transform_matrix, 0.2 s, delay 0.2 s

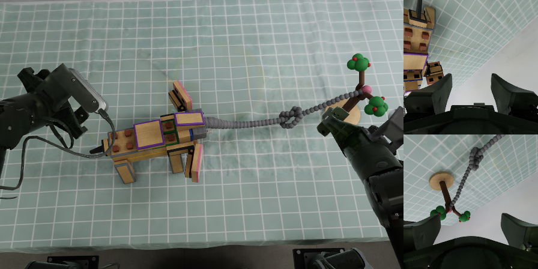R 248 -295 274, 72 -13 -69, 49 79 36, 88. L 325 223 284, 62 -18 -76, 67 63 40, 60. Camera 3 -12 856, 38 -1 -93, -3 -100 0
right matrix: -0.496 0.492 0.715 0.248 0.597 0.792 -0.131 -0.295 -0.631 0.362 -0.687 0.274; gripper: 0.088
left matrix: -0.405 0.668 0.624 0.325 0.760 0.625 -0.177 0.223 -0.508 0.403 -0.761 0.284; gripper: 0.060

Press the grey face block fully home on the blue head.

right matrix: -0.493 0.493 0.717 0.244 0.604 0.787 -0.126 -0.297 -0.626 0.371 -0.685 0.274
left matrix: -0.405 0.669 0.623 0.325 0.759 0.626 -0.178 0.223 -0.509 0.401 -0.762 0.283
